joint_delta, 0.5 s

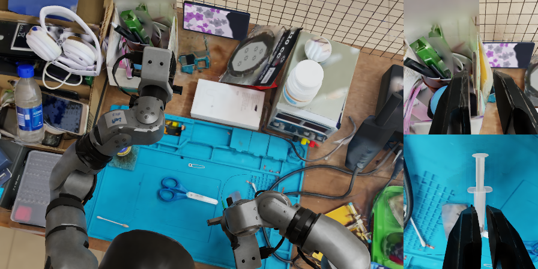R joints -74 -56 74 -24 -29 -47 67, 174 -83 39, -2 7 -100, -52 85 7, 9. L joints -64 38 -23 -3 -80 49 67, 438 130 194, 92 13 -36, 12 -99 -5, 22. Camera 76 -48 1021, 26 8 -96, 28 -96 0

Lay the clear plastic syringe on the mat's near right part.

R488523497439449374475491 L630619589297454500404501
